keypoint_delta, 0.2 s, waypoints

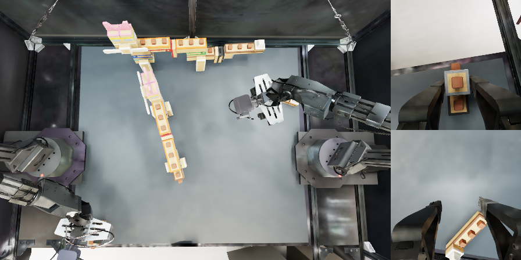R 221 773 168, -12 99 -1, -30 -2 95, 49. L -312 796 -262, -5 76 -65, -100 1 9, 31. Camera 850, 2 99 11, 100 -2 0

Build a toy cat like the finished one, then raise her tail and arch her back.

R527508530493500496531503511 L500500500531500497469500503
